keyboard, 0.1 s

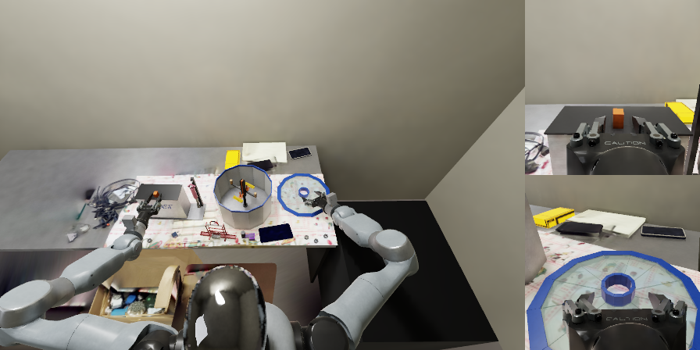R 238 1118 778, -39 50 77, 89 0 45, 84. L -530 958 671, 4 21 98, 100 0 -4, 42. Camera 1164, -1 77 64, 100 2 0

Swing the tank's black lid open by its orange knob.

R> d1 r2 s5 L> a1 f1 s1 x30
